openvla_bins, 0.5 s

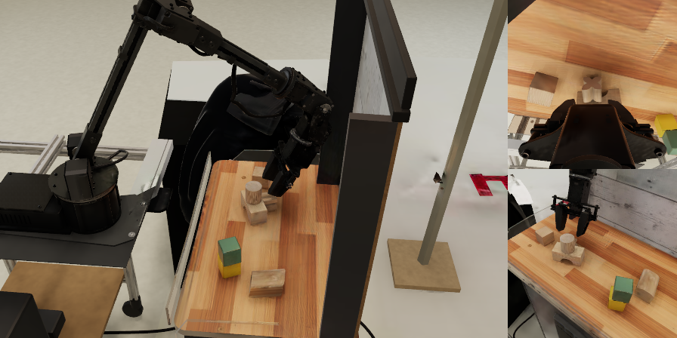R 34 21 885, -44 76 47, 20 60 -78, 39. Camera 613, 1 -79 -61

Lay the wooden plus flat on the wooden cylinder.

128 133 131 128 128 128 178
